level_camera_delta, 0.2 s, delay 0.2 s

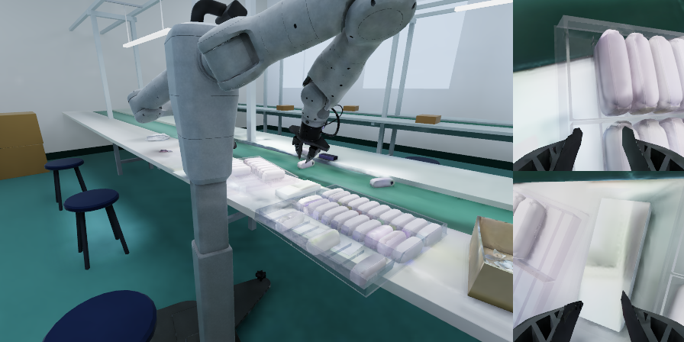R 164 243 880, -7 88 47, 73 37 -58, 33. L -114 292 1297, 55 83 -10, 34 -33 -88, 33. Camera 395, 0 31 95, 100 0 0

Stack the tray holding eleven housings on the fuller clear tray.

R414554558474529490499 L490522499517496523501
